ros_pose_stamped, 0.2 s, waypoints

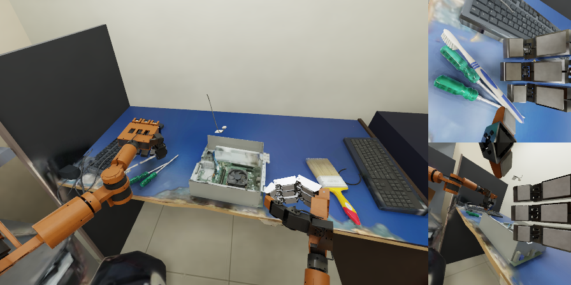R 428 -155 209, 29 95 -11, -71 30 64, 35, tips -132 -56 129, -135 -96 128, -111 -122 126, -90 -148 113. L 752 249 78, -19 0 -98, 72 68 -14, 11, tips -136 68 120, -117 89 116, -83 104 113, -61 129 102. Base. Camera 82 -3 679, 78 0 -62, -1 -100 -1
right_pose: {position: {x: 0.4284, y: -0.1546, z: 0.2085}, orientation: {x: -0.211, y: 0.716, z: 0.554, w: 0.369}}
right_gripper: {position: 0.0351}
right_thumb: {thumb_x: -0.1323, thumb_y: -0.0562, thumb_z: 0.1286}
right_index: {index_x: -0.1354, index_y: -0.0961, index_z: 0.1281}
right_middle: {middle_x: -0.1114, middle_y: -0.1224, middle_z: 0.1257}
right_ring: {ring_x: -0.0896, ring_y: -0.1481, ring_z: 0.1131}
left_pose: {position: {x: 0.7517, y: 0.2488, z: 0.0775}, orientation: {x: -0.396, y: -0.914, z: 0.039, w: 0.085}}
left_gripper: {position: 0.0113}
left_thumb: {thumb_x: -0.1358, thumb_y: 0.0679, thumb_z: 0.1202}
left_index: {index_x: -0.1173, index_y: 0.0893, index_z: 0.1165}
left_middle: {middle_x: -0.0833, middle_y: 0.1043, middle_z: 0.1128}
left_ring: {ring_x: -0.0611, ring_y: 0.1290, ring_z: 0.1020}
base: {forward: 0.0000, left: 0.0000, turn_left: 0.000}

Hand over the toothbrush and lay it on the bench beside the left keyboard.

right_pose: {position: {x: 0.4285, y: -0.1547, z: 0.2079}, orientation: {x: -0.212, y: 0.715, z: 0.553, w: 0.371}}
right_gripper: {position: 0.0346}
right_thumb: {thumb_x: -0.1320, thumb_y: -0.0563, thumb_z: 0.1286}
right_index: {index_x: -0.1363, index_y: -0.0968, index_z: 0.1282}
right_middle: {middle_x: -0.1107, middle_y: -0.1217, middle_z: 0.1254}
right_ring: {ring_x: -0.0903, ring_y: -0.1487, ring_z: 0.1131}
left_pose: {position: {x: 0.7911, y: 0.2781, z: 0.0548}, orientation: {x: -0.382, y: -0.917, z: -0.024, w: 0.114}}
left_gripper: {position: 0.0104}
left_thumb: {thumb_x: -0.1359, thumb_y: 0.0669, thumb_z: 0.1212}
left_index: {index_x: -0.1178, index_y: 0.0898, index_z: 0.1168}
base: {forward: -0.0001, left: -0.0001, turn_left: 0.000}
